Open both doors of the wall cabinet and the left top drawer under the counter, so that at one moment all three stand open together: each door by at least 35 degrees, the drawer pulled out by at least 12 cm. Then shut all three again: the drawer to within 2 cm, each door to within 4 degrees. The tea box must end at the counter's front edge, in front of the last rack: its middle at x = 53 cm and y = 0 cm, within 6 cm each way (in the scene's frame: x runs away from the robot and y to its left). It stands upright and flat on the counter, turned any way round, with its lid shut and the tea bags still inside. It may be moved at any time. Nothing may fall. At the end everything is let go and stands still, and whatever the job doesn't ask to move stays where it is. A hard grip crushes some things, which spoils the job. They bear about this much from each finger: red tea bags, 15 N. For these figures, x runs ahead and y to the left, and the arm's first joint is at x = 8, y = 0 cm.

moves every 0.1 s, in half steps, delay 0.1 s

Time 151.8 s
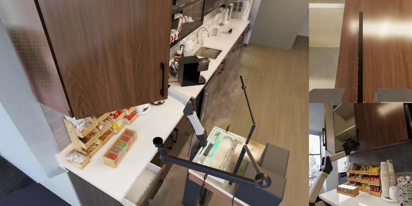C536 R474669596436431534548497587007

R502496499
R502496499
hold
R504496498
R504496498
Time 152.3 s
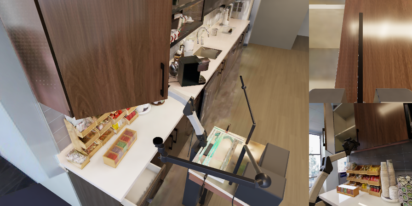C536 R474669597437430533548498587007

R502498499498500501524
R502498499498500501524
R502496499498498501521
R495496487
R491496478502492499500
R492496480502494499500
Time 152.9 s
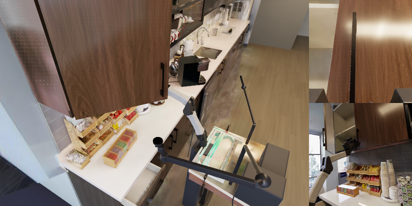C536 R476669599438430536551499586030

R493496483502494499500
R495496487
R515518476
R534538466
R554546456
R586498432508494511500
R611450410513494520500
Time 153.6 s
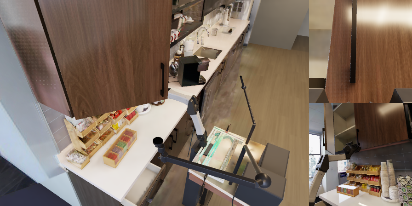C536 R474688600430441540551499586030

R600418416516494526500
R599418417515492524500
R592440421510492519500
R586478419505492506500
R580484415505492504500
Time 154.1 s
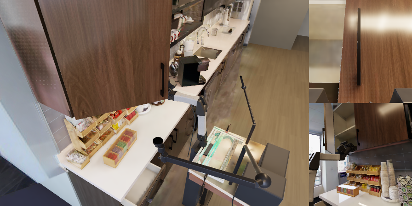C536 R488685589433436537549499587030

R583480414505492504500
R589480415503492505500
R589482420504494503500
R586488423503496501500
R581498426501496497500
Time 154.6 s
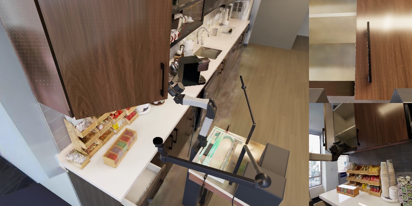C536 R502685574430436532543499590030

R576512433499498494500
R571520438497500490470
R571524441496500488470
R570526443496502488484
R571528445496502488500
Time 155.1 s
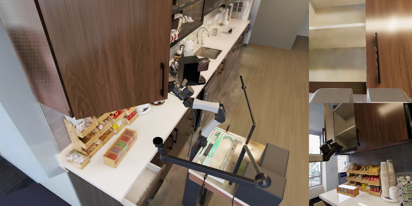C536 R515685559428436528538499593000

R572530447496502488500
R568532449497502486500
R567536451497504486500
R567538451497504486500
R564542455498506483500
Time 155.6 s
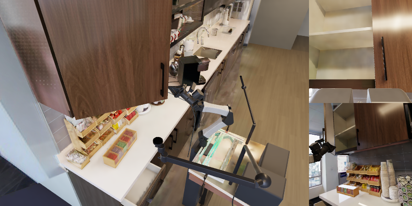C536 R529686544425438525532500595000

R560540455498508483500
R558536456500510482500
R555538458500512482500
R541532458500518482500
R532518458500524487500
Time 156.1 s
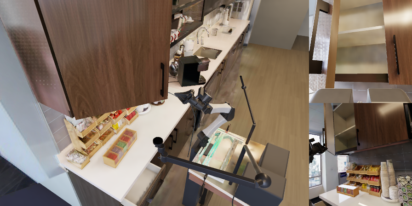C536 R539690527420443519524499597000

R530502466498530492500
R506496472497534495500
R490486481496534497500
R485472488492532502500
R485452490486524507500
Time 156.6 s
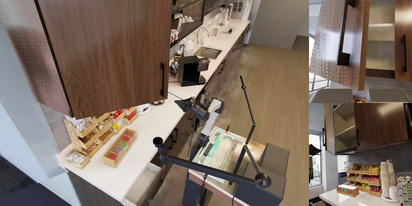C536 R536693510418448522532490594000

R486442491485520510500
R487442496483516511500
R495456503486512507500
R490466515489508506500
R488468524489506506500
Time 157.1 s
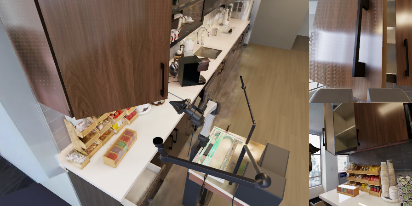C536 R528687501421447530540492591000

R484464526489504506500
R481468519493502504500
R480476508
R482480505
R484480504
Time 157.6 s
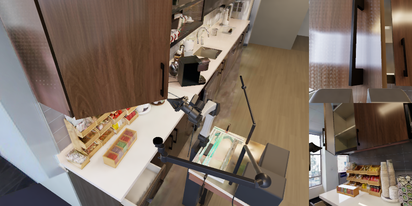C536 R524683503423447535543497590000

R487478505
R488476506
R489476506
R496478505
R500480504
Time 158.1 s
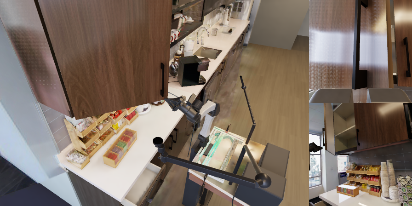C536 R520682503422447535543497590000

R504482507
R505482509
R505482509
R506482508
R506484508
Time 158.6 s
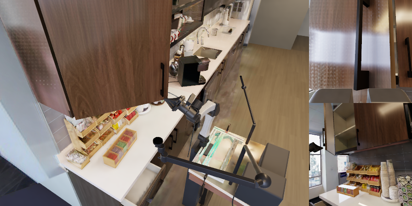C536 R519682503422447534542497591000

R506488508
R505492506
R505494506
R507494505
R508494507
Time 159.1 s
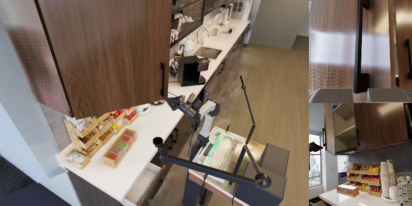C536 R519681503422447534542496591000

R507494505
R505494506
R505496504
hold
hold
hold
